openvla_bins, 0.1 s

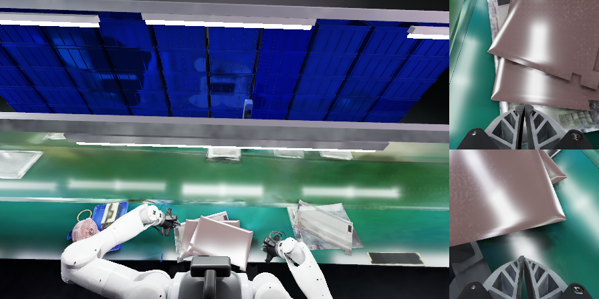R 217 555 1061, -44 36 82, 51 -65 56, 0. L -278 455 1131, 48 51 72, 8 79 -61, 0. Camera 1259, 3 -68 -73

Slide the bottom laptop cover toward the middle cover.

126 130 130 127 128 125 0 132 130 131 128 130 133 0
